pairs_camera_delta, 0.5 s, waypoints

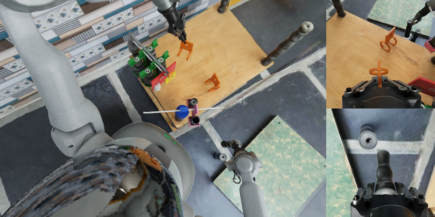R 413 207 1027, 23 -11 97, -57 -82 4, 47. L 95 -290 772, 44 39 81, -43 88 -19, 6. Camera 1257, 0 -21 -98

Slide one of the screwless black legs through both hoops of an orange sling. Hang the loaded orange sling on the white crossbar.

R: position x=-5 y=-102 z=-125 rotation rx=+7.7 ry=-16.2 rz=+3.7 grip=-45 | L: position x=+22 y=+23 z=-145 rotation rx=+0.0 ry=+1.0 rz=+1.1 grip=-6
